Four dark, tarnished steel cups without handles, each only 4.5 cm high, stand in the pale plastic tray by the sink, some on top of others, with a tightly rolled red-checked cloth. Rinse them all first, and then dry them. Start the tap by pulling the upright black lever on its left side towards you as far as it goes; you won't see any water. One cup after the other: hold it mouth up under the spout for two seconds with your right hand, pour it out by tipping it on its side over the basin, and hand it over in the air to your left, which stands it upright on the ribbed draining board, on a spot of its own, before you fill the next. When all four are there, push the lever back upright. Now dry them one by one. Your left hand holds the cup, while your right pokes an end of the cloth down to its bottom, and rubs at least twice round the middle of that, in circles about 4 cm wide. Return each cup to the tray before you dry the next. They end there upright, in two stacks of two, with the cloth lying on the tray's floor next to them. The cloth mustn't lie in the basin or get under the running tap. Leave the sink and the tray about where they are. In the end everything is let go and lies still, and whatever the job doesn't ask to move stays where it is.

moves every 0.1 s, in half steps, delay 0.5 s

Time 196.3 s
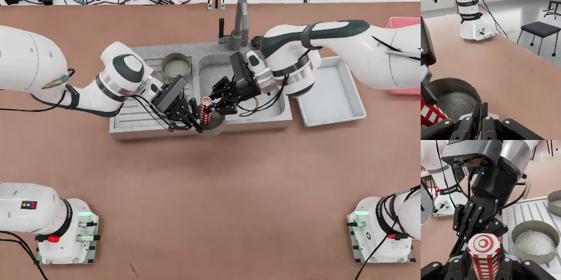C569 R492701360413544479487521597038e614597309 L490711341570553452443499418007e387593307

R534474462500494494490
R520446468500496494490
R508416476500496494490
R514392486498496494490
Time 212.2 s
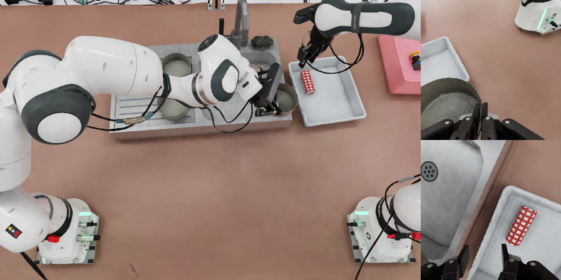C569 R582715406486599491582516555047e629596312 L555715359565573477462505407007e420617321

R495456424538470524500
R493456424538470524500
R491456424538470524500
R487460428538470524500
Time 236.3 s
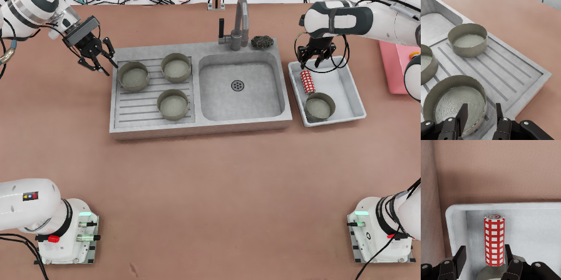C569 R595737420498599483599504512056e617610329 L409717404553572455437499423041e368607331

R522502500498502490500
R522502500498502490500
R518502500498502490500
R512502500498502492500
R504502500
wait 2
R504498500
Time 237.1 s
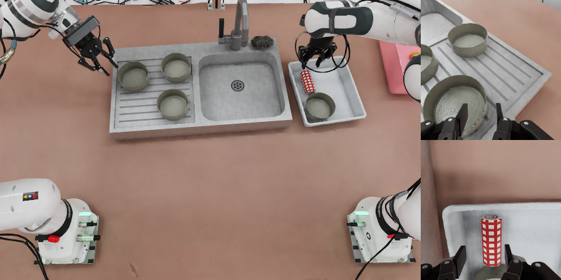C569 R597737420500599483599502511056e617610329 L409717404553572455437499423041e368607331

R504498500
hold
hold
hold
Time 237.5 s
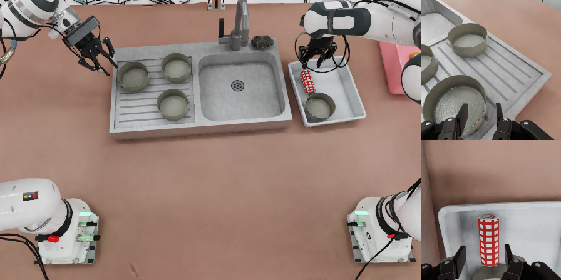C569 R597738420501598483599500511056e617611330 L409717404553572455437499423041e368607331

hold
R500512500 L506512496
R500526500 L512522490
R500540500 L522538484
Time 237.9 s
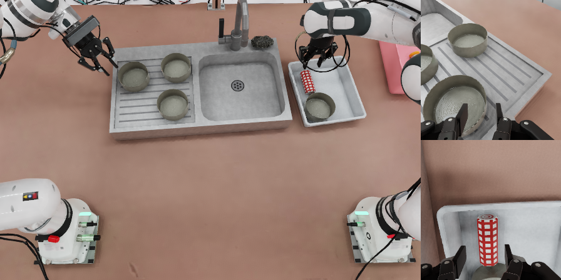C569 R597737420502598482599500511056e616611330 L409717403553572455437499423041e368607331

R498550502 L528552482
R496550506502502502500 L530556482
R494548508 L530556484
R492540508 L528548490
R490536508504502504500 L526544496
R488532506504502504500 L526540500
R488530506504502506500 L526538502
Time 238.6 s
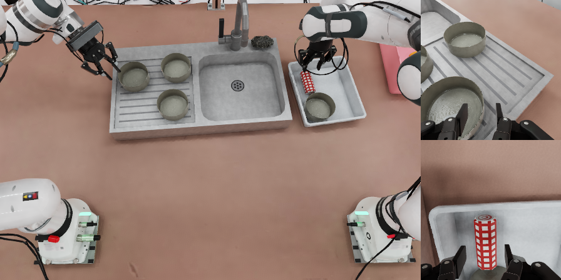C569 R598743419503598481599499511056e616613332 L411722400553571454436497423041e368607331

R486530504504502506500 L526538504
R486530504502502506500 L526536506
R486522504502502506500 L522532510
R484520504502502506500 L518526512
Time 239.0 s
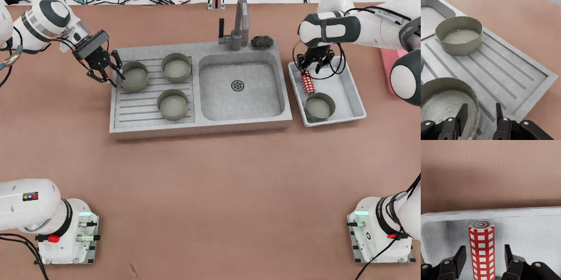C569 R599749419505598481599497511056e615616334 L414727396552572454436497423041e369607331

R484520506502502508500 L516522516
R484520504502502508500 L514520516
R484522504504502508500 L514520518
R484524504504504508500 L514520516
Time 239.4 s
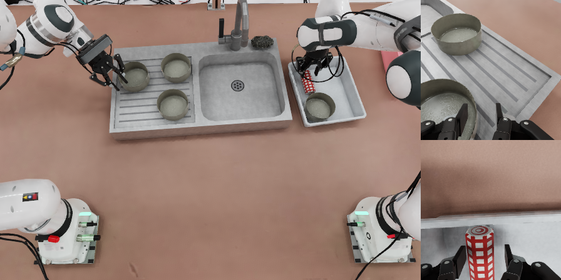C569 R599753419505598481599497511056e614618335 L415730395552572454436497423041e370607332

R486520504502504508500 L514520516
R486514502502504508500 L514520516
R484508502502504508500 L514518516
R484504504502504508500 L514518516
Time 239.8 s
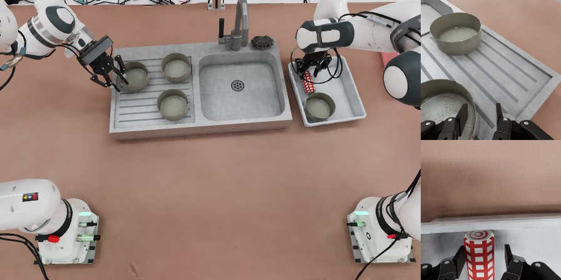C569 R599755419506598482599496511056e613619336 L415730395552572454436497423041e370607332

R484502504502504508500 L512518514
R484502504502504508500 L510516514
R484502502502504508500 L510514514
R484502502502502508500 L508512514
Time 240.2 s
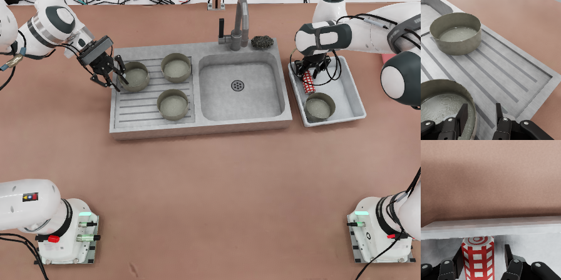C569 R599757419506598481599496511056e613620337 L416731395552572454436497423041e370607332

R486502502502502508500 L506508512
R488502502502502508500 L504506514
R490502502502502508500 L504506514
R490502500502502508500 L504506514
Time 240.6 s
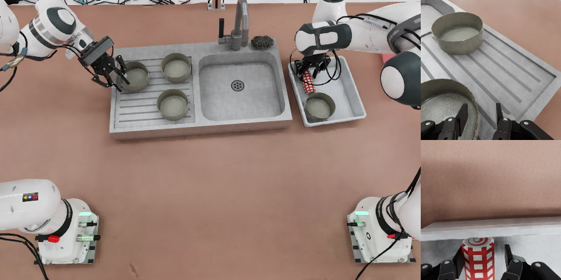C569 R599757420506598482599496511056e613620337 L417732395553572455437498423041e370608332

R490502500500502508500 L504506514
R490502500500502508500 L504506514
R490502500500502508500 L504506512
R490502500500502508500 L502504508
R492502500500502508500 L500504506
R494502500500502506500
hold
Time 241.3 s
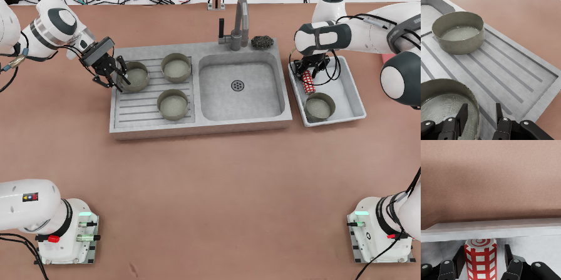C569 R598757420505598482599497511056e613620337 L417732396553572455437499423041e370608333

hold
hold
hold
hold
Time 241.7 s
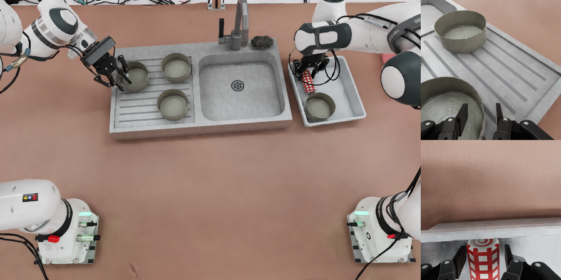C569 R598757420504598482600498510056e613620337 L417733397553572455437499423041e370609334

R500502500502498502460 L500498498500500500460
R500502500502498502460 L500498498500500500460
R502502498500498502460 L500498498500500500460
R502500496500500500462 L500498498500500500476
R502500496500500500462 L500498498500500500491
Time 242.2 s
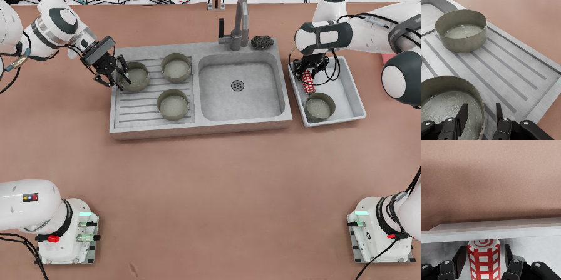C569 R597757420503598482600499509056e614620337 L417733397553572455437499423041e370609334

R502500496500500500462 L498498496500500500491
R502500496 L500498496500500500491
R502500496
R502500496
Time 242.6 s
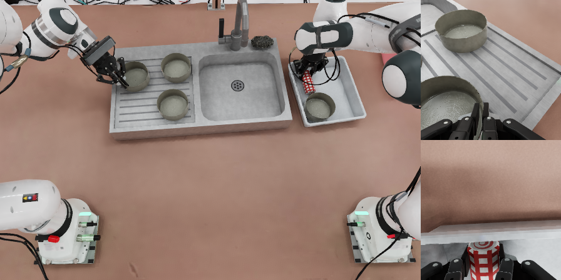C569 R597757420502598483600500509039e614620337 L417733397554572455437499423009e370609334

R502500496
R502500496
R502484494 L500482496
R502466494 L500466496
R504424492 L500424496
R506382492 L500384496
R510344484 L510364486498500500491
R514324478500498500490 L522360474
R512338464504492506490 L536396460496496500491
R510362450508486512490 L548434448496494500491
R509398440510484512490 L546470444494494500491
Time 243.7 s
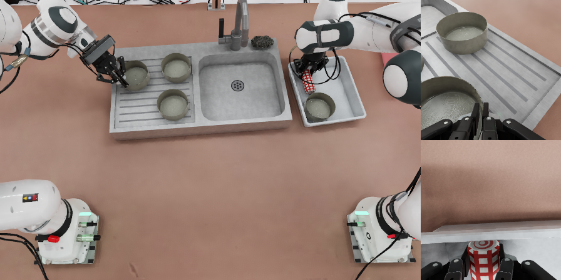C569 R597753421501599483600501509039e615617335 L418729397554571455436500423009e371607332

R497422426512480520490 L551488436494496500491
R483436420518476530490 L557496435494494500491
R475442414522472536490 L563496435496494500491
R477440408524472538490 L567494431496492500491
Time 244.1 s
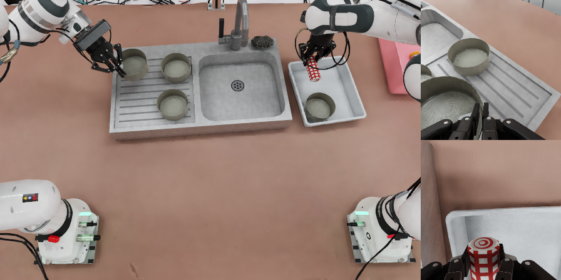C569 R595731422497599486599505512039e619608327 L422712396555570455436501423009e372602325

R479436404526472538490 L567492431498492500491
R477432404526472538490 L565490429498492502491
R477432406526472538490 L565490429498492502491
R475432408526472538490 L563490429498494502491
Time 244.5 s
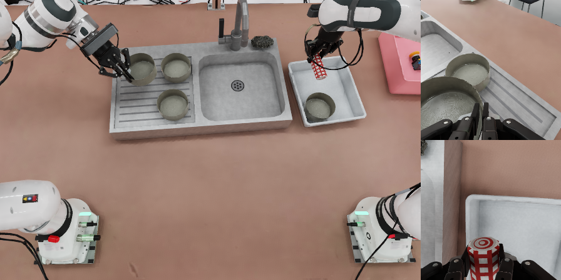C569 R592721414482598494595519526039e625598314 L433712387558566452436500423009e374599322

R475432410528470538490 L563490429498494502491
R475434412528470538490 L563492431496494502491
R473434412528470538490 L563492431496492502491
R471432412526470538490 L563494433498492502491
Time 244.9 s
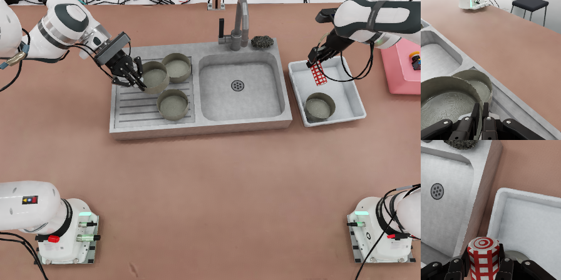C569 R588713403462592502584534542039e630591302 L444712378561563452438501422009e377597318

R467432412524470540490 L561494433498492502491
R463430414524470542490 L561492431498494502491
R455430416526470544490 L561492431498494502491
R445432418526470544490 L561492433498494502491
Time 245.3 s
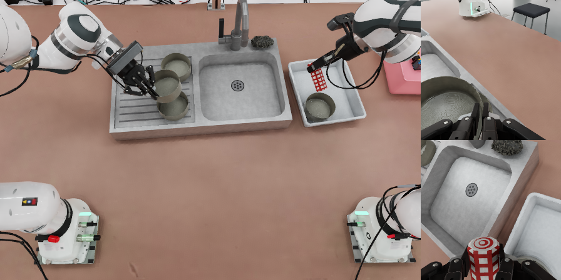C569 R584706395446584508571541557039e634588291 L454712370563560451438500421009e379596316

R435434423526470544490 L561494433498494502491
R425436425524470542490 L561494435498494502491
R417440429524470542490 L559494435498494502491
R413444433524470542490 L559494435498494502491
